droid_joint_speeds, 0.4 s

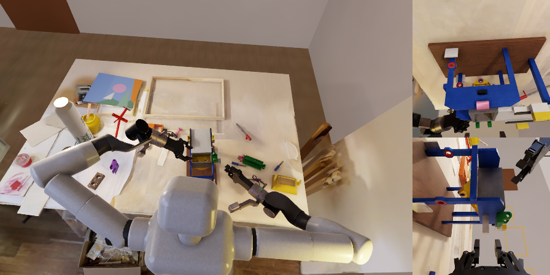R joints 18 90 -62 -129 -32 -4 -32, 351 -131 123, 63 77 -1, 2 -1 100, 23. L joints -133 55 127 -111 97 -26 43, 375 52 206, 8 -73 -68, 100 8 2, 48. Camera -195 -36 1152, 57 1 -82, 6 -100 3

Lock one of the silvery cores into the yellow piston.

[-0.04, 0.43, -0.07, -0.04, 0.49, -0.43, -0.12, 0.55, 0.00, 0.00, 0.00, 0.00, 0.00, 0.00, 0.00, 0.33]
